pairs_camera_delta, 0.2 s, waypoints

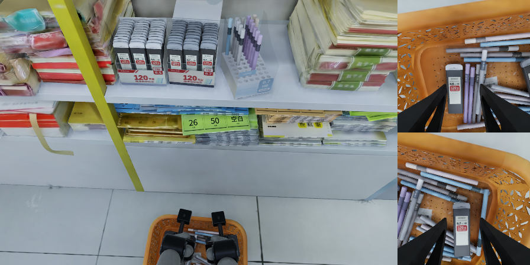R 73 391 941, -3 32 95, 99 -11 7, 44. L -59 386 947, 6 34 94, 98 18 -13, 45. Base. Camera 1078, 0 -56 -83

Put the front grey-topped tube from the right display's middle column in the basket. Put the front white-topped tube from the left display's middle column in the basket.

R: rotation rx=+0.0 ry=+0.0 rz=+0.1 grip=+1 | L: position x=+0 y=+0 z=+0 rotation rx=-0.1 ry=+0.0 rz=+0.0 grip=+1 | base forward=+0 left=+0 turn_left=+0.0
